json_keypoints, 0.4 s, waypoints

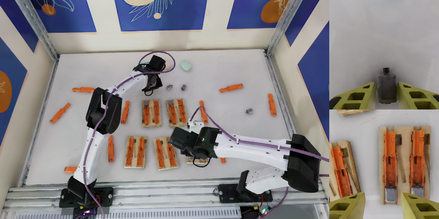R 162 -104 96, 41 3 -91, -7 -100 -6, 36. L 515 62 31, 49 4 -87, 26 -96 10, 19. Camera -178 -4 954, 51 0 -86, -3 -100 -2
{"right": {"points": [112.7, -108.0, 205.5, 164.1, -76.4, 98.1, 160.4, -132.4, 94.6]}, "left": {"points": [456.1, 56.9, 135.6, 520.3, 43.0, 33.3, 510.1, 80.5, 29.2]}}

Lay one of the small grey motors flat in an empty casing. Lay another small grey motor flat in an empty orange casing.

{"right": {"points": [241.7, -73.5, 215.2, 270.1, -41.7, 99.5, 271.5, -98.1, 98.1]}, "left": {"points": [339.7, 89.7, 201.2, 402.7, 74.8, 99.2, 398.5, 101.6, 96.4]}}
